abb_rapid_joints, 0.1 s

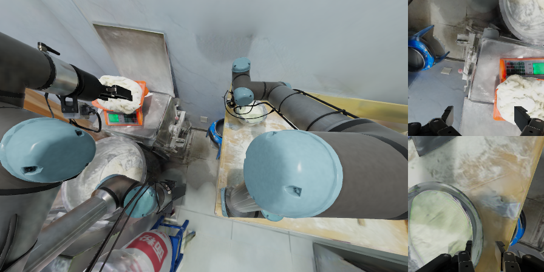R joints 90 -78 107 -121 -102 -10, 542 -198 129, 3 -21 -98, -15 97 -21, 38. L joints 73 -127 113 -102 -82 -15, 363 338 412, 46 0 -89, -1 100 0, 87. Camera 70 14 754, 39 1 -92, 2 -100 0
T_ROB_R: MoveAbsJ [89.9,-77.7,106.5,-120.7,-102.1,-9.5], vmax, fine, tool0;
T_ROB_R: g_MoveTo 37.7;
T_ROB_L: MoveAbsJ [73.2,-127.4,112.7,-101.8,-82.1,-15.3], vmax, fine, tool0;
T_ROB_L: g_MoveTo 87.5;

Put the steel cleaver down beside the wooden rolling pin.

T_ROB_R: MoveAbsJ [90.4,-79.2,104.0,-116.5,-102.1,-9.0], vmax, fine, tool0;
T_ROB_R: g_MoveTo 52.2;
